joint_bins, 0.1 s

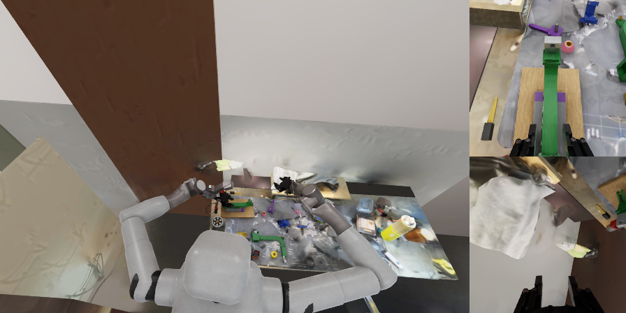R joints 100 74 -96 -107 -114 -41 -16, 532 -241 282, 68 40 -62, -66 71 -26, 35. L joints -76 35 96 -78 -53 19 -39, 494 3 86, 10 -71 -70, -99 -14 0, 34. Camera -102 -39 1193, 65 4 -76, 8 -100 2

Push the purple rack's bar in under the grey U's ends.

128 128 128 128 128 128 128 124 128 128 128 128 128 128 128 125
